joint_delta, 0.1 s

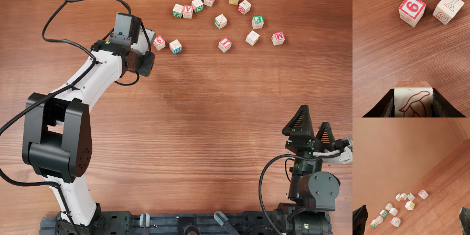R joints -4 1 -1 2 13 39, 238 -301 209, 96 -29 1, -22 -75 -63, 91. L joints -14 116 81 -29 4 7, 461 124 87, 42 -17 -89, -36 -93 1, 29. Camera 29 16 876, 31 1 -95, 0 -100 -1

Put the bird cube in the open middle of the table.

L459439436518488472489
